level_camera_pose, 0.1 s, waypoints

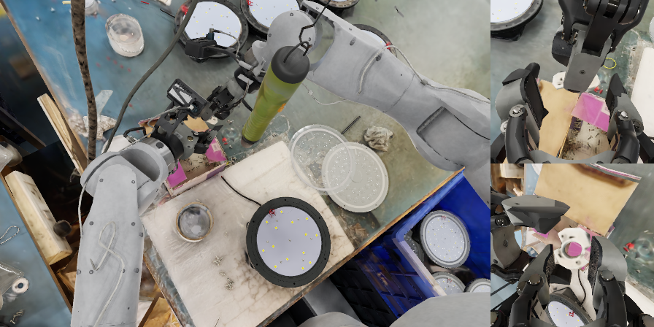R 41 615 299, -55 79 -27, 49 57 66, 36. L 33 618 287, 54 42 73, 80 0 -60, 63. Camera 748, 18 94 29, 98 -19 0
R510654325445579473549557566036 L508654322554542573580500440063

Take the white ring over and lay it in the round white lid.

R510654325445579473549557566029 L509655322553542574581500441063
